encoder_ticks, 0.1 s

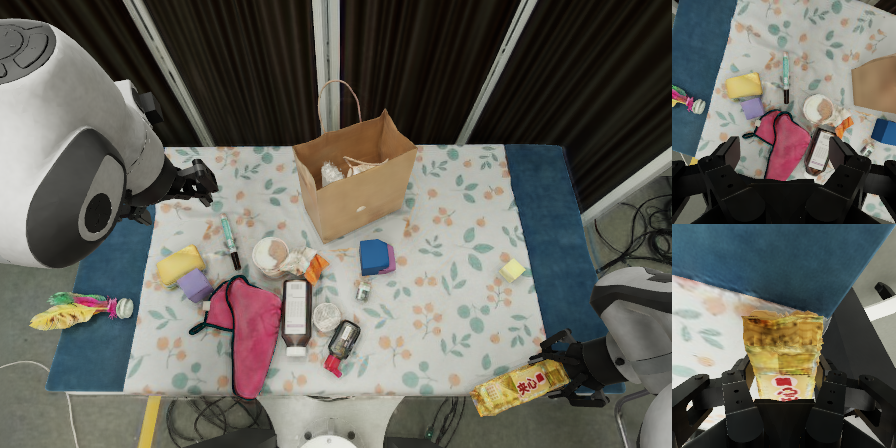R joints -4 13 -36 -150 28 128 -42, 250 -415 38, -18 48 -86, -93 -38 -1, 52. L joints 0 -27 -4 -137 1 116 -71, 431 226 358, 10 4 -99, 38 -93 0, 80. Camera 192 -31 887, 39 4 -92, 5 -100 -2
2007,2193,1637,338,2366,3508,1570,52,2047,1742,2006,486,2059,3366,1239,80

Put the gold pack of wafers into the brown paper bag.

2011,2196,1635,331,2360,3528,1578,51,2047,1742,2006,486,2059,3366,1239,80
